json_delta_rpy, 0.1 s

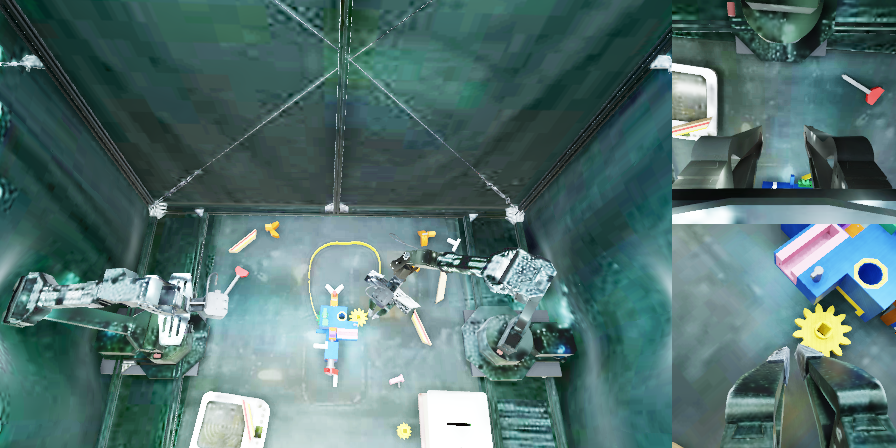R 75 -114 53, -53 46 -71, 65 76 0, 2. L 2 337 277, 1 -8 -100, 100 2 1, 33. Camera -226 20 1231, 44 -2 -90, 1 -100 2

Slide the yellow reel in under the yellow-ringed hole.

{"right": {"position": {"x": -0.9, "y": 1.0, "z": 0.9}, "rotation": {"roll": 0.4, "pitch": 0.2, "yaw": 0.2}, "grip": 0.03}, "left": {"grip": 0.65}}
